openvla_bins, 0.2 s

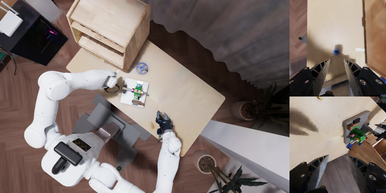R 123 115 1111, -13 -68 72, -79 -37 -50, 52. L -251 -112 1214, -11 -3 99, 55 -84 4, 39. Camera 1280, 0 -5 -100

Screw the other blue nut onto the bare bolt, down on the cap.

128 128 128 128 128 128 150 124 127 131 130 125 128 117
